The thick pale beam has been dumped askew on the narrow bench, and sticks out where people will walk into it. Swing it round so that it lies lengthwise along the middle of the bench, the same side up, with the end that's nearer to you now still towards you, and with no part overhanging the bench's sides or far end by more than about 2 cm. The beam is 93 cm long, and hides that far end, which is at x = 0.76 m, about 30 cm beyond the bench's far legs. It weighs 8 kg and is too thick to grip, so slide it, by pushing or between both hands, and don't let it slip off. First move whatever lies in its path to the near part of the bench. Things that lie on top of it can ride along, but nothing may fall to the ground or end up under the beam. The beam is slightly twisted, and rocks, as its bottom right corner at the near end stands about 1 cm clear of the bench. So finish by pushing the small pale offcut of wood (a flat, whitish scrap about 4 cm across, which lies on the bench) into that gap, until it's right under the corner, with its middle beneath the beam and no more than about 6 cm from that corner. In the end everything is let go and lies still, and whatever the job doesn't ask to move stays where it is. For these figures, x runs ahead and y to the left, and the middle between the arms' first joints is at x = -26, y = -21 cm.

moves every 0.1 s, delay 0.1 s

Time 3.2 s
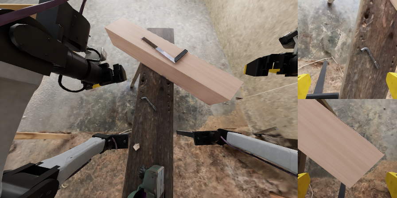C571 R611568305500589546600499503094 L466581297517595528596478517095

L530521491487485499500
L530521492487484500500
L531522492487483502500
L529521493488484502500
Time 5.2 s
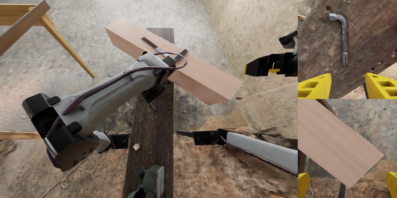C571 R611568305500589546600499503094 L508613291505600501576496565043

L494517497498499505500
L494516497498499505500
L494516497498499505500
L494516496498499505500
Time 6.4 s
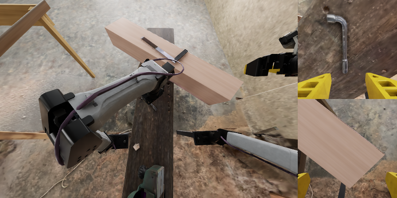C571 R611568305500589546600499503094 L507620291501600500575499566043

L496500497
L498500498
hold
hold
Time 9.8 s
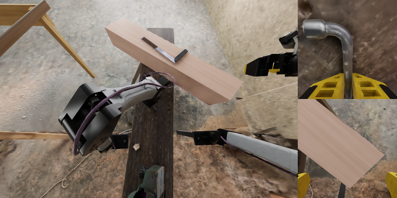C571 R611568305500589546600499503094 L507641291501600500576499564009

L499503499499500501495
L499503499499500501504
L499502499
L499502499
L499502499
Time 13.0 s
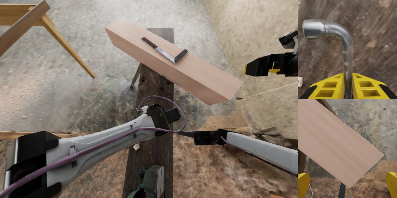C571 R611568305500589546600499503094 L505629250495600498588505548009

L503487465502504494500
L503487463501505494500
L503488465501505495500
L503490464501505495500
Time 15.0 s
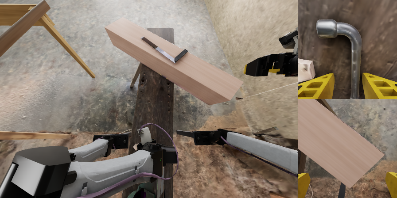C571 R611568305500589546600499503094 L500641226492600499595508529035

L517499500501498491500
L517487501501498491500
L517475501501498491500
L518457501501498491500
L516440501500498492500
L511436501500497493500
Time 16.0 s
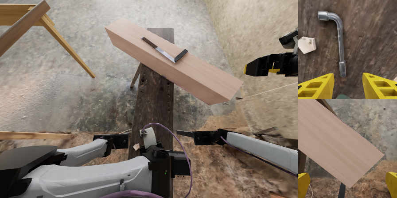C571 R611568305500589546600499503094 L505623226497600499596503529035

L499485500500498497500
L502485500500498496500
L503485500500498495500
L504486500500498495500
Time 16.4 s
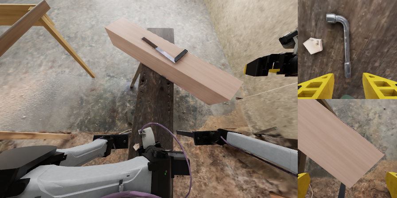C571 R611568305500589546600499503094 L504622226497600500596503529035

L503491500500498496500
L502496501
hold
hold
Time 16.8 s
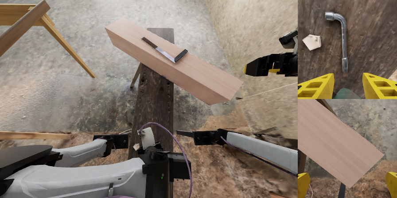C571 R611568305500589546600499503094 L505619226500600499595500531035

hold
L500500512503503497494
L499499523505505495494
L497498537508507493488
L495500544510510492488
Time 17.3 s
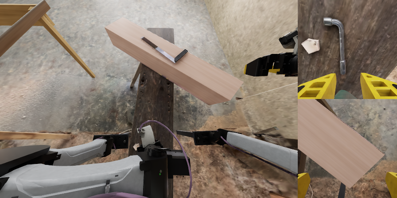C571 R611568305500589546600499503094 L505618231504600502595495531026

L496502536509510494488
L497503536511512495489
L498502539513512495491
L497502543514512495495
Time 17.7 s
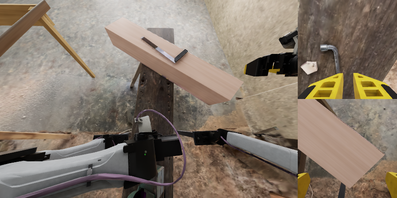C571 R611568305500589546600499503094 L503617243511599511596487525008

L498501546516512496495
L499500547517513497495
L500501546517512498500
L500501547517512498500
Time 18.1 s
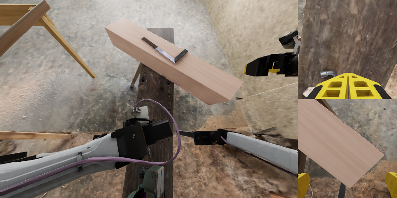C571 R611568305500589546600499503094 L501617257514596523597481517000

L500500548516512498500
L501500544515511498504
L502500544514510497500
L503501545514510496500
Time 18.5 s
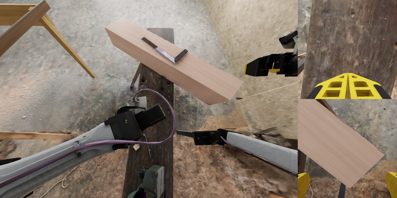C571 R611568305500589546600499503094 L499617271517592535597479508000

L503501539513509496500
L505500541513510495500
L506500543514511493500
L507500537511510493500
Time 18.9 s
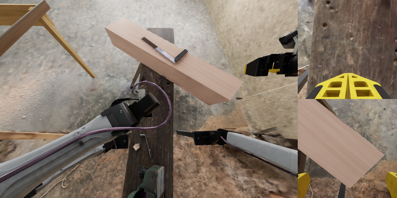C571 R611568305500589546600499503094 L497617282520588542597476503000

R504506508500499502500 L508501537513512493500
R507511515499497504500 L511500540514514493500
R507512516499497505500 L511501534512512494500
R509518523499494507500 L510501538515513495500
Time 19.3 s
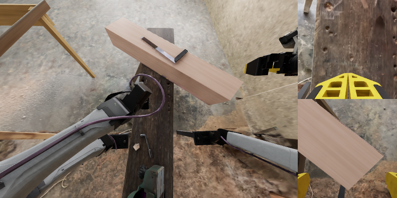C571 R613570308498589545600500503094 L495618293526584549596473496000

R509521529501491509500 L511499541517515495500
R508518526501492509500 L510499536516514496500
R507520530503490510500 L509498538517513496500
R507519531504488511500 L511496539518514495500
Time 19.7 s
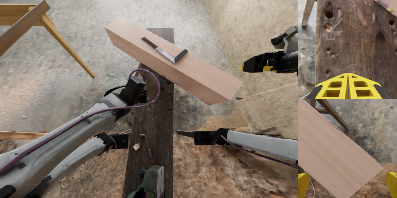C571 R617577315490589544599508508094 L495619302531578555595473485000

R508519532505488512500 L509497540518513495500
R509522535506487512500 L508498543519512495500
R509520536508486513500 L509496544520513494500
R508516535510486512500 L509495543520513494500
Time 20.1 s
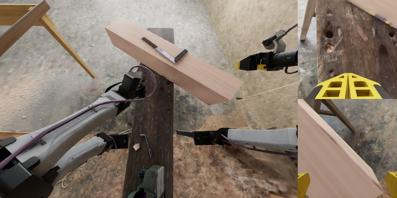C571 R622585324476587544597518516094 L493621314536571561593473477000

R509515536511486512500 L508494545520513493500
R509513538513485512500 L509492546521513493500
R509511536514486512500 L509491545520512492500
R509513535515486513500 L510487548522513492500
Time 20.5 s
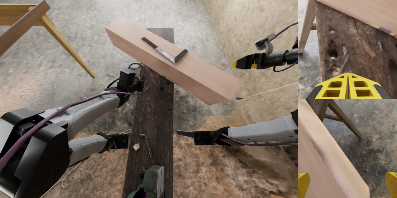C571 R627594335462580546592527528094 L492626325541564564591473469000

R508514534515486514500 L511481553525514492500
R507512531514486513500 L511479551526514492500
R505515527514485513500 L510480551526515493500
R502517521514485514500 L509481550526515494500
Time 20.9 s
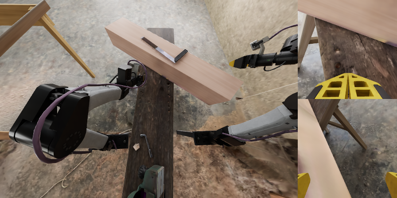C571 R632601344449571549585532541094 L491628339549554568587472460000

R500515515513486514500 L509481546525515495500
R496521508512486515500 L510482544525514496500
R493522503512486516500 L512484540524514497500
R492519499510488515500 L512485535522513498500
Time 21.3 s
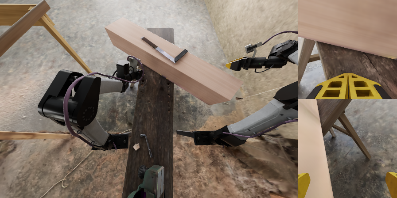C571 R633610348436560549575535556094 L492628353556542571582476449000

R491516496508490514500 L512487528519511498500
R491511494507493512500 L511487522516509498500
R491508494507494511500 L511488518514508499500
R492508493505496511500 L510490516513507499500
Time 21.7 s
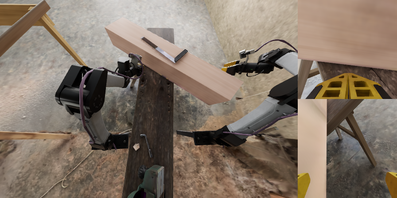C571 R631616348428551547567534566094 L494628361561535571579480442000

R493510492502497511500 L508492511511507499500
R493511492500498511500 L508493509510506499500
R494510492499499510500 L508494507509505499500
R493509491498500510500 L508494508509505499500
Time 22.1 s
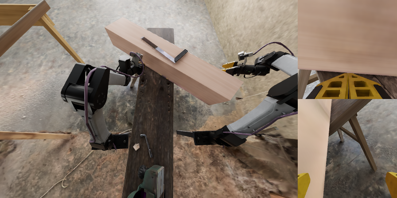C571 R630619347425548546564534569094 L495628363562534571578481441000

R493510491498500510500 L509494509509505499500
R494510493499500509500 L510495509509505499500
R496507495499500508500 L509495506508505500500
R497505496499500508500 L508495503508504500500
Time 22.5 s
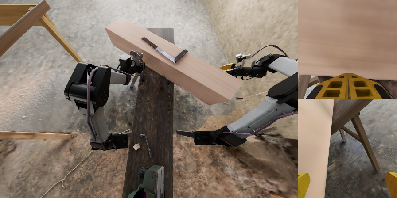C571 R629621346424547546563535569094 L496628366562533571578481440000

R497504496499501508500 L506494501508504500500
R497502496498501508500 L505495501507504499500
R497501496498501508500 L506495501507504499500
R497501496498501508500 L506495501507504500500
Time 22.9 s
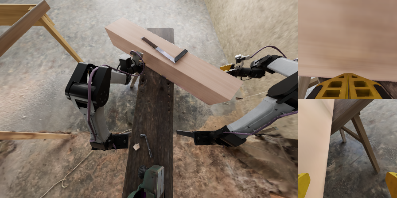C571 R629621346423545546562536570094 L496628366562532571578482440000

R497501496498501507500 L505495501507504500500
R498501497498501505500 L504494501506503499500
R497500497498500503500 L503493502505502499500
R498500498 L502494501504501499500
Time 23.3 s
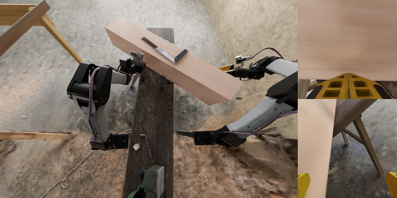C571 R629621345422542546561539569094 L497628366564529571576484437000

L501496501
hold
hold
L500502500
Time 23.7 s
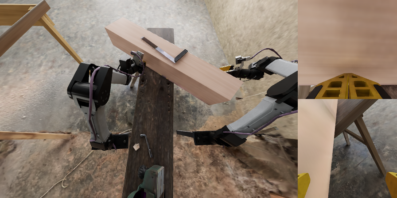C571 R628622345421541546561541568094 L497626366565527571576486436000

L500502500
L500502500
L500502500
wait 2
R499500499 L501501501
R498500497 L502501502
R497500496 L502501503
R496500494 L502502503
R496497495 L501503503
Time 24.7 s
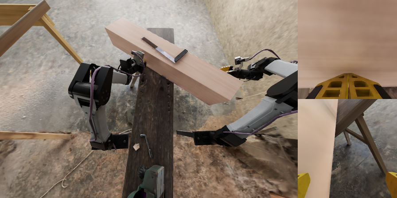C571 R628623344421541545560543567094 L498626367565526571575486436000

R497494496503500498500 L501504503
R498490498504500497500 L501503504498500500500
R498488498504500497500 L502502505
R497487496502500497500 L503500505
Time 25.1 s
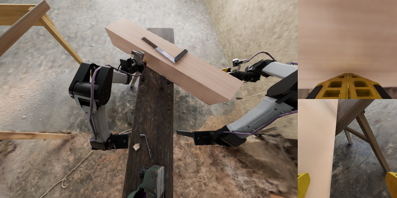C571 R627625343420541545560544567094 L498626367566527570575485435000

R496487495500499498500 L503498505501499500500
R494489491497499500500 L505494506503499500500
R491490487494499501500 L506490507504499500500
R488491482491498502500 L508486508506499499500
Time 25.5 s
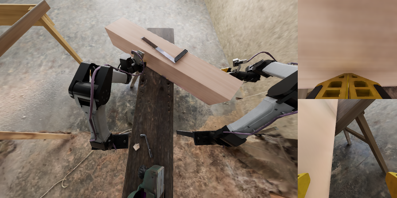C571 R627625343421541545560543567094 L498626367566527570574484435000

R485492476487498504500 L509481509508499499500
R485492474486498504500 L510478510509499499500
R484492472485498504500 L511476510510499499500
R485491473487498504500 L511476509510500498500
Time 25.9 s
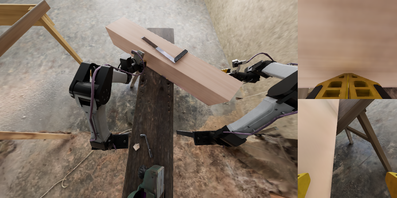C571 R626626340419540543559547566094 L498626368566527570575485436000

R486490475489498503500 L511476509509501498500
R486488475490499502500 L511476509509502498500
R486488476492499502500 L512476508509503498500
R485488474492499502500 L513476509509504497500
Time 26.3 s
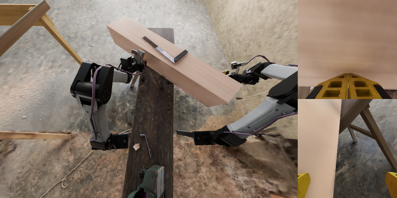C571 R624627337419540542558551563094 L498626369565527571575485436000

R485488473493499502500 L514477508508505497500
R484488472493499502500 L515476508508506497500
R484488471493499502500 L516476507508507497500
R484488472494499502500 L516477506508508496500
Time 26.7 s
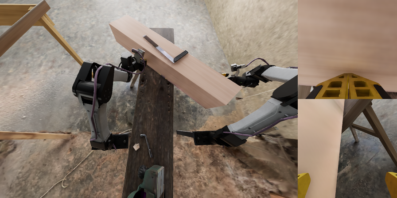C571 R622626332418539543558554561094 L499626371566526570574485435000

R483489472494499502500 L517478505508509496500
R483489472494499502500 L518478504507509496500
R482490472494499502500 L519478504507509496500
R481490472493499502500 L519478503507509497500
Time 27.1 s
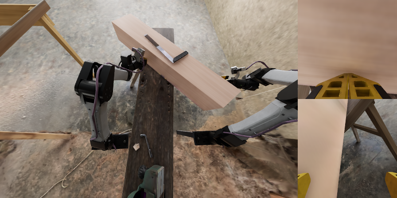C571 R620626327419538544558555560094 L500626374570524567571484432000

R480491471493499503500 L520478502507510496500
R480491471493499503500 L521478501507510496500
R479492471493498503500 L522479501506510496500
R478493470492498503500 L522479500506511496500
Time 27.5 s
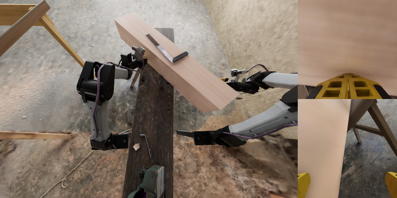C571 R618626323419536546558556559093 L501625375572523565569484429000

R477493470492498503500 L523479499506511496500
R476493470492497503500 L525480499506511496500
R475494470492497503500 L525480498506512497500
R475494469491497503500 L526480498506512497500
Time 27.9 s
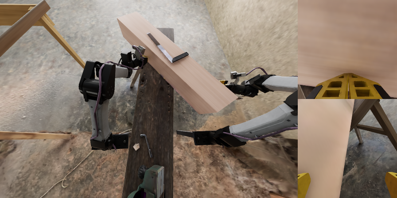C571 R615625319419535547558557558093 L502625377575522562566483427000

R474495469491497503500 L527480497506512497500
R474495469491496503500 L527480497506511497500
R473496469490496504500 L527480497506511497500
R474497470490495504500 L527480496506511497500
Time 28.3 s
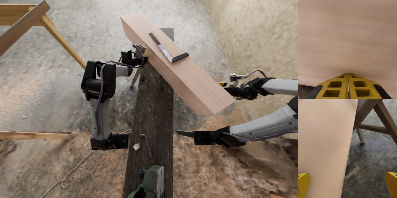C571 R613625315419534548558558557093 L503625378578521559563482424000

R474497470490495503500 L527480496506511497500
R475497472490495502500 L526480495506510497500
R477497474491495502500 L526481494506509497500
R482496480493495501500 L521484493505508497500
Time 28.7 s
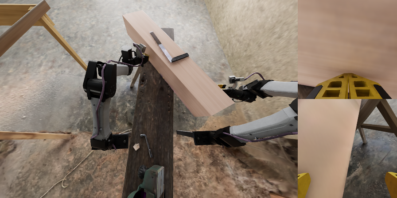C571 R610625312418533548557560557093 L504624380579520557561482422000

R486496486495496500500 L517487492504508498500
R489495489497497499500 L514490492502507498500
R491494491498497499500 L512492492501507498500
R493494494499498498500 L510494492501507498500
R494493496501498498500 L508496492500507498500
R496493498502498497500 L506498493499506498500
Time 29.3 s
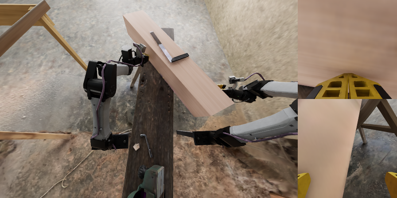C571 R610625312418533548557559557093 L504624379580520556559482422000

R498492500503499497500 L503500494498505499500
R499492501504499496500 L501502494498504499500
R499492501504499496500 L501502495498503499500
R499492501504499496500 L500502496498502499500
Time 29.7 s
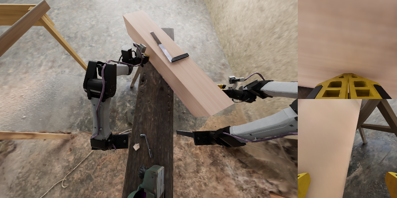C571 R611625312419533548557559557093 L505624378582520554557481420000

R499492501504499496500 L500502497
R499492501504499496500 L500502497
R499493501503499497500 L500502497
R498497500 L500502497
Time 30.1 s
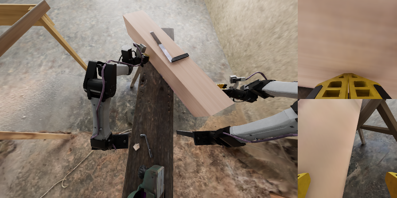C571 R611623313419533549559556559093 L505624378582520554557481420000

R498500499 L500502497
R499501499 L499502498
L499502499
L499502499
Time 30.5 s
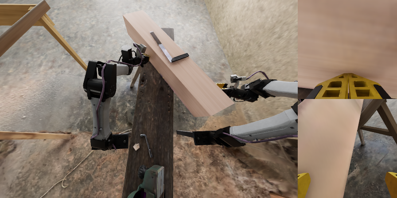C571 R610623313419533549558555559094 L505624377583519552555480419000

L499502500
L499502500
L499502500
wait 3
R500499499502501500500 L498504504498503499500
R500497498506502499500 L497507508496507498500
R499497498505502499500 L500506508496507498500
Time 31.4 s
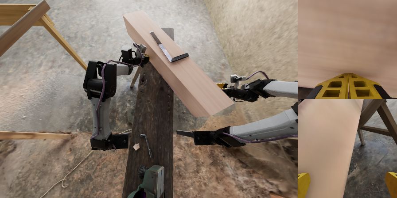C571 R611622313420533550559553560094 L505625378585520550553478418000

R497499497 L501502506498505499500
R495501496 L505498501499504500500
R494502495498500503500 L506494502501503500500
R492503493496499504500 L508492502502503499500
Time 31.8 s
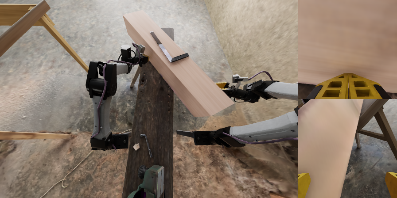C571 R611621313422532553562548562094 L504627380586521547551474418000

R490504491494498504500 L510491500503503499500
R486506486491497505500 L517489498505504499500
R482508481488496506500 L523486497506505499500
R477509476485495507500 L530483495508506499500
R472510471483494508500 L536479494509508498500
R471510470483494508500 L536479494509508498500
R471509470484494507500 L536480495509508498500
